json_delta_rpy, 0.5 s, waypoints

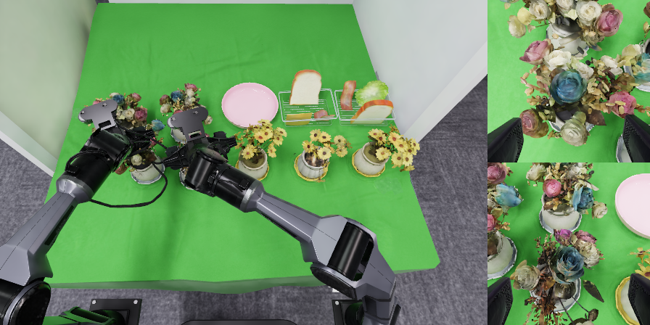R 384 83 258, 68 20 -70, 30 -95 3, 84. L 405 273 235, 55 25 -79, 42 -91 0, 72. Camera 12 -13 855, 47 -2 -88, -3 -100 1

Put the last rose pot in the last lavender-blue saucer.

{"right": {"position": {"x": 0.3, "y": -0.1, "z": -0.1}, "rotation": {"roll": 0.2, "pitch": 0.4, "yaw": 0.2}}, "left": {"position": {"x": -2.1, "y": -1.9, "z": 26.0}, "rotation": {"roll": 0.6, "pitch": 0.1, "yaw": -0.6}, "grip": 0.85}}
